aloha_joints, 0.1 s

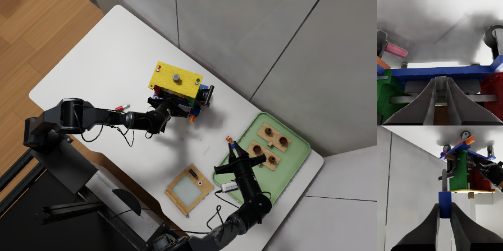R joints -23 96 -64 69 64 69, 399 -264 256, 51 71 -49, -81 59 -1, 14. L joints -47 132 -92 50 48 83, 427 30 83, 61 19 -77, -30 95 0, 14. Camera 204 -239 1191, 16 14 -98, 64 -77 0
[-0.825, 2.305, -1.605, 0.875, 0.845, 1.451, 0.14, -0.393, 1.668, -1.117, 1.199, 1.123, 1.212, 0.14]

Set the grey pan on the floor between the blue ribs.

[-0.822, 2.307, -1.607, 0.875, 0.840, 1.449, 0.00, -0.393, 1.668, -1.117, 1.199, 1.123, 1.212, 0.00]
